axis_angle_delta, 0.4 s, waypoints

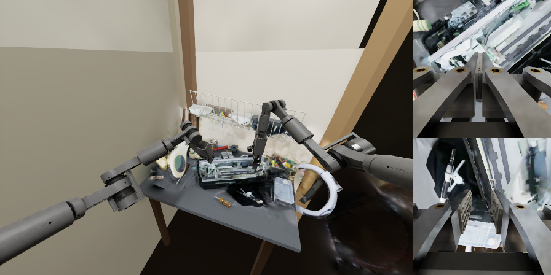R 639 -256 161, 2 0 -100, 97 -23 2, 24. L 672 -17 163, 41 -29 -86, -56 -83 1, 0. Base. Camera 53 -2 675, 87 1 -50, 0 -100 -1

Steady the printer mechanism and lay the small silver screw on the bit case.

right position: 2.7 1.5 -3.4; rotation: 0.18 0.98 0.04 0.9; gripper: 2.4
left position: 2.1 0.1 -3.4; rotation: 0.44 0.12 0.89 1.2
base: 0.0 0.0 0.1
